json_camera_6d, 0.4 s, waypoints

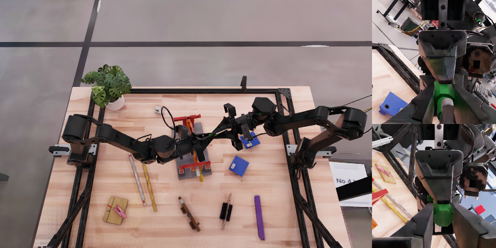R 107 38 879, -92 35 -15, -26 -86 -43, 14. L 90 45 876, 92 -36 16, 29 35 -89, 15. Camera 1029, -1 -43 -90
{"right": {"position": [0.107, 0.038, 0.879], "rotation": [0.285, 0.359, -0.889, -0.260, -0.864, -0.432], "gripper": 0.014}, "left": {"position": [0.090, 0.045, 0.876], "rotation": [-0.265, -0.863, -0.430, 0.291, 0.354, -0.889], "gripper": 0.015}}

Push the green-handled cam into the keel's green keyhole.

{"right": {"position": [0.106, 0.038, 0.878], "rotation": [0.296, 0.361, -0.885, -0.263, -0.859, -0.438], "gripper": 0.000}, "left": {"position": [0.090, 0.045, 0.876], "rotation": [-0.268, -0.865, -0.425, 0.290, 0.348, -0.891], "gripper": 0.026}}
